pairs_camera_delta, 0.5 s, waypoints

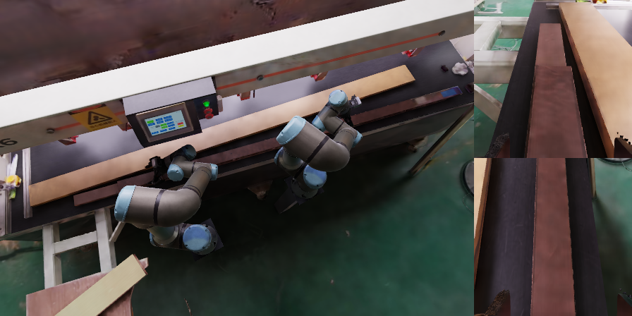R 605 -225 1423, 51 14 85, 28 91 -32, 88. L -480 95 1387, -81 40 42, -28 -91 32, 87. Camera 1387, 0 -33 -94

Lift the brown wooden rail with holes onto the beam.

R: position x=+38 y=+5 z=+71 rotation rx=-0.1 ry=+0.0 rz=+0.0 | L: position x=+0 y=+5 z=+6
